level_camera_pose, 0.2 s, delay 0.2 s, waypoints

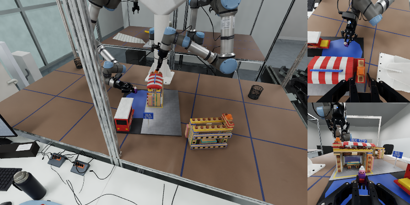R -166 754 1105, 93 22 -29, -30 -1 -95, 26. L 33 596 1194, -27 96 4, 9 -1 100, 39. Camera 842, 0 62 78, 100 0 0
R458689526593522471470499405026 L508649548473596504509499600039

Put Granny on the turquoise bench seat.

R482687526597522491491499400000 L508649549474597503509499600038
